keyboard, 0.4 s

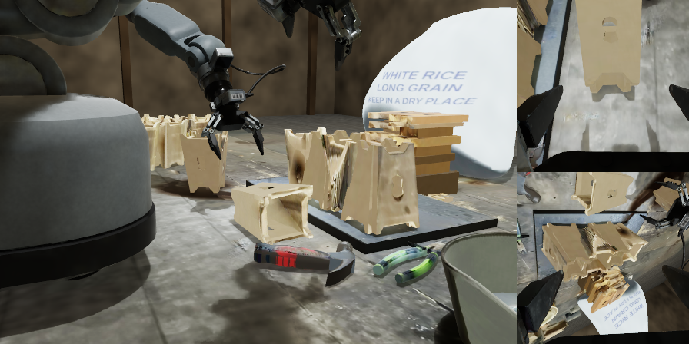R 80 -41 651, 8 69 72, -65 -51 56, 99. L -35 163 929, 32 77 -55, -88 3 -47, 101. Camera 298, 0 21 98, 100 0 0

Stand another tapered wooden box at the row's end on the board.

L> d2 f21 s3 k3 l1
